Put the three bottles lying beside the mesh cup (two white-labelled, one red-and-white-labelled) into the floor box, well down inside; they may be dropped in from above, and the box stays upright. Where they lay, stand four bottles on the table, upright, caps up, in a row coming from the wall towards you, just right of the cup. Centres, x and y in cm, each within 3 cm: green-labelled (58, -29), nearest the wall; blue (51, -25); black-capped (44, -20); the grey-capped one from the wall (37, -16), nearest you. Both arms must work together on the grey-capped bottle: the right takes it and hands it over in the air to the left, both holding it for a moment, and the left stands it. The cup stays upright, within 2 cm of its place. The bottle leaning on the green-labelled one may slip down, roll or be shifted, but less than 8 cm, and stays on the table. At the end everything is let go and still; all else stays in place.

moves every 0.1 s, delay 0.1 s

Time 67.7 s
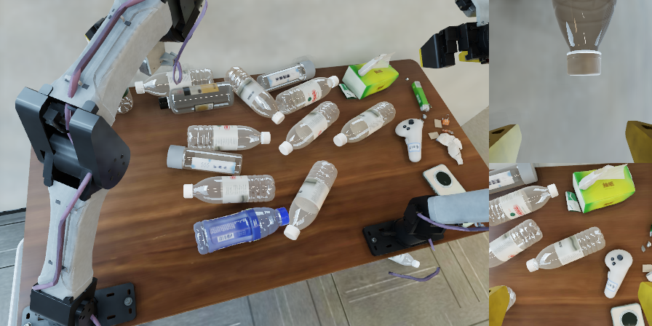C561 R613592368492588548598498520094 L445599375422545544453505412073

L535495477507501487521
L534502476507500486511
L533503474507499485500
L532504472506498484500
L532504472506497483500
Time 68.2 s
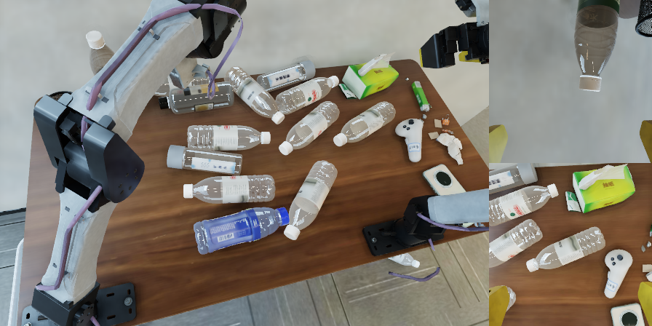C561 R613592368492588548598498520094 L461602369431553550451518415093

L531506471506497482500
L530508470505496483500
L530507469505496482500
L531506471506495481500
L529507469504494482500
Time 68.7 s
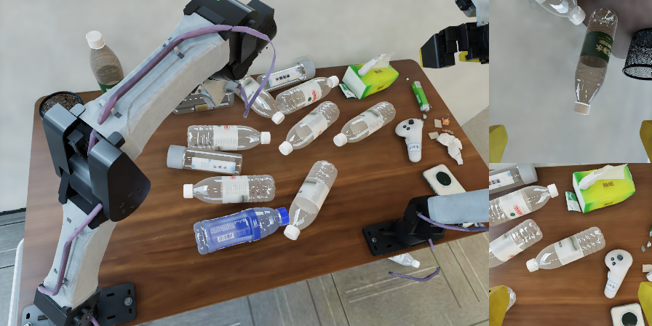C561 R613592368492588548598498520094 L476607359442562553457532416093

L529507469504493481500
L527507467503493482500
L525508465502492482500
L524506464502492482500
L524506463501491482500
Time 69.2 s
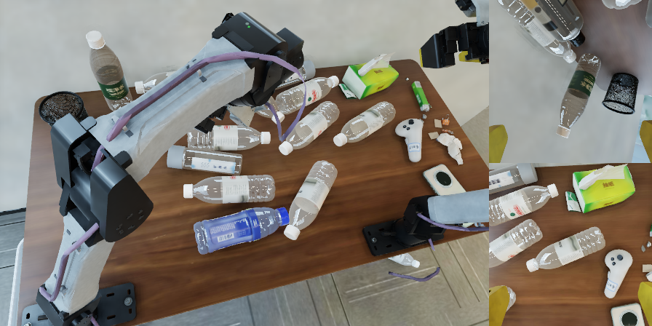C561 R613592368492588548598498520094 L491613347455572552470543415093

L523506463500491483500
L523507462500490484500
L520508461499490485500
L519507459498489485500
L517506459498489485500
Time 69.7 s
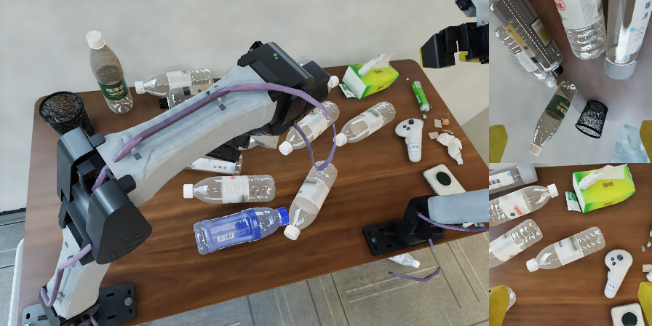C561 R613592368492588548598498520094 L502619333465580548484546413093

L517506459498489485500
L515507458498489486500
L517507459498488485500
L517507460498488485500
L518508461498488485500
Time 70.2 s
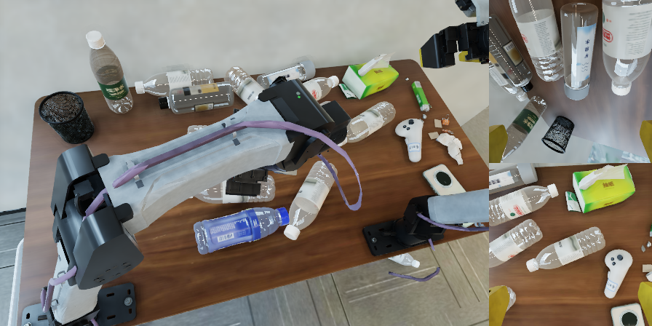C561 R613592368492588548598498520094 L511624317473586543500544410093

L517508461498488485500
L517508461498489485500
L517508461498489485500
L517508461498489485500
L518510462498490486500
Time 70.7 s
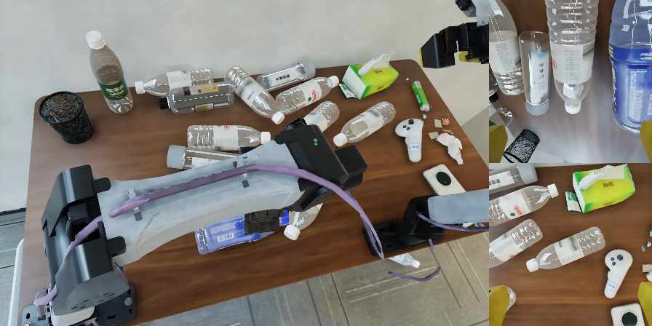C561 R613592368492588548598498520094 L518629303481591538513541409093

L517511463499491487500
L516512466499492488500
L513510470499493489500
L509504481500493491500
L504505493500494494500
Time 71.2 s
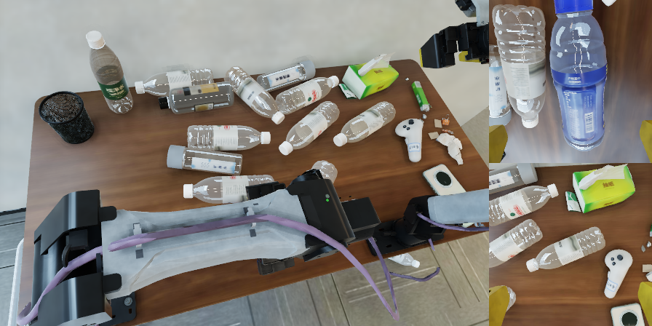C561 R613592368492588548598498520094 L525636288490593535523536410093

L501507502500496496500
L497510505500497497500
L497507504501498498500
L498504505501498498500
L498501507501498497500
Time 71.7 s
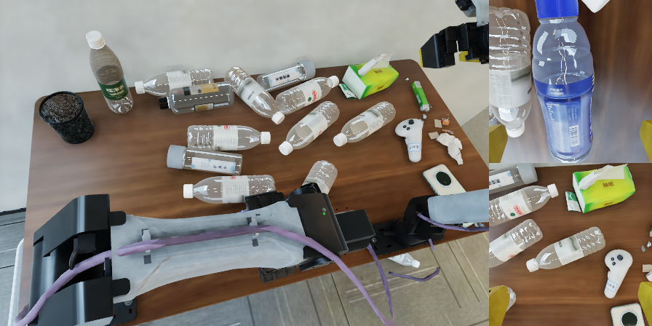C561 R613592368492588548598498520094 L526641287492593534526535410093

L497502507
L495503507
L496502507
L496502506
L496499506
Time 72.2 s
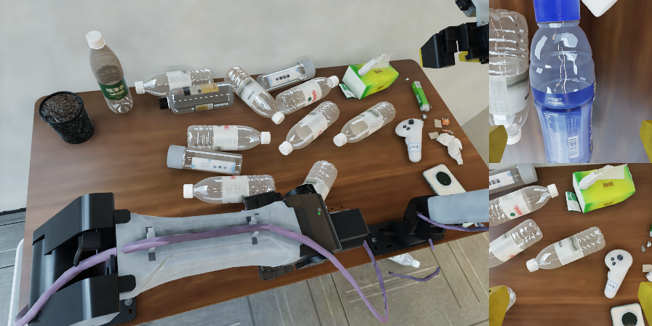C561 R613592368492588548598498520094 L526644288492593535527535411093

L496497505
L497495504
L496495504
L495495503
L495495503
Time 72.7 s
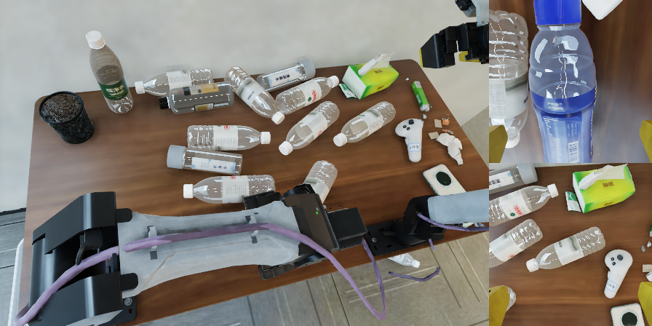C561 R613592368492588548598498520094 L526645289493593535528535411093

L495495503
L495495503
L495494503
L495494503
L495495503
L495494503
L495494503
L494501507
L493508510
L491520515500500501500
L491527518
L493528519501500501500
L495529519
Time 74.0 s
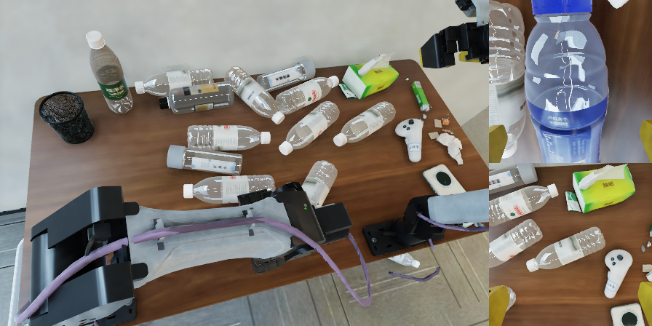C561 R613592368492588548598498520094 L523651292491594534528535411093

L498525516
L498523513
L498517510
L498512508
L496509506500500502460
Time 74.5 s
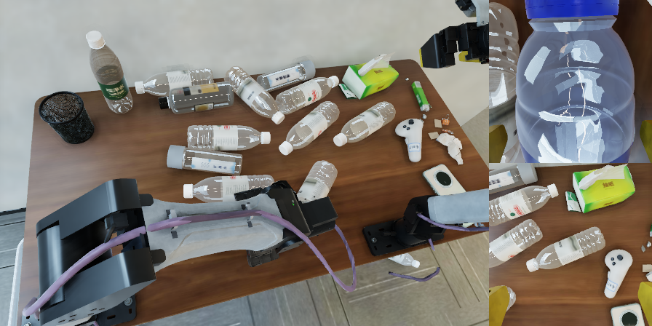C561 R613592368492588548598498520094 L523659296493593535528536411093

L495508505500500503460
L494508504499500504460
L494508504499500504460
L494508504499500504460
L494508504499500504460
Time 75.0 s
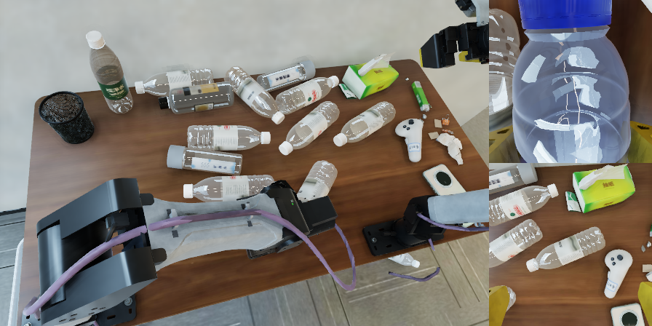C561 R613592368492588548598498520094 L524659296494593535528536411067

L497500502500500502490
L500493501
L498479501
L496466501
L493456502
L488450501
L488459501
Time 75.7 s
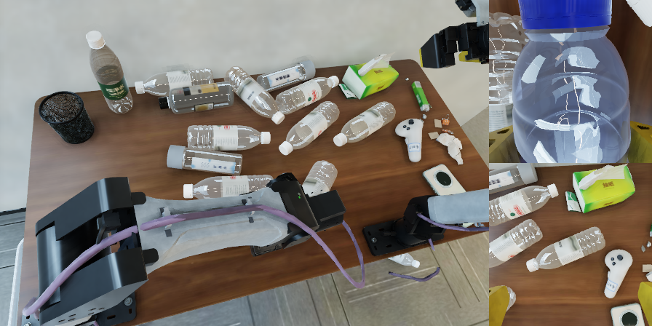C561 R613592368492588548598498520094 L525650297494593535528536411067

L488472501
L489486501
L490492501
L493492502
L494492503
